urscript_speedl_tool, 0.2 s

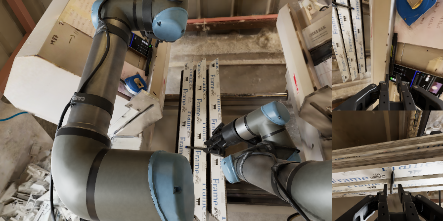R 43 877 517, -64 76 11, -20 -3 -98, 28. L -112 544 733, -37 88 29, -92 -38 0, 20. Camera 1060, -10 78 62, 99 13 0

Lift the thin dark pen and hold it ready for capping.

speedl(in_tool([0.003, -0.001, 0.004, 0.00, 0.00, 0.00]), a=5) # right
rq_move(174) # right
speedl(in_tool([-0.001, -0.004, -0.010, 0.00, 0.00, 0.00]), a=5) # left
rq_move(196) # left
